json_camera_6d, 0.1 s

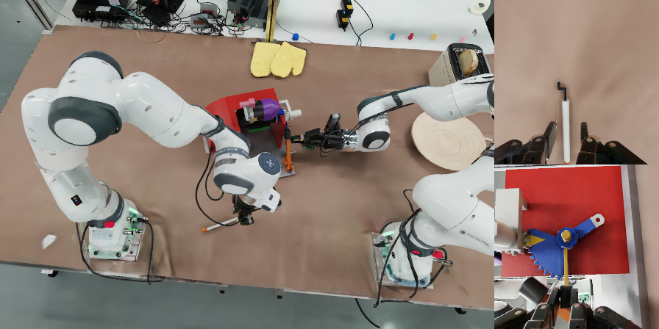R 192 -96 1177, -100 0 -1, -1 43 90, 13. L -36 186 1076, -29 54 79, 38 82 -42, 28. Camera 1110, 1 -44 -90
{"right": {"position": [0.192, -0.096, 1.177], "rotation": [-0.001, -0.901, 0.434, -0.013, 0.434, 0.901], "gripper": 0.013}, "left": {"position": [-0.036, 0.186, 1.076], "rotation": [0.881, -0.180, 0.438, 0.378, 0.824, -0.422], "gripper": 0.028}}

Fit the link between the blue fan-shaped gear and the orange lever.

{"right": {"position": [0.191, -0.099, 1.180], "rotation": [-0.007, -0.894, 0.448, -0.015, 0.448, 0.894], "gripper": 0.000}, "left": {"position": [-0.038, 0.187, 1.093], "rotation": [0.888, -0.177, 0.424, 0.360, 0.841, -0.404], "gripper": 0.028}}
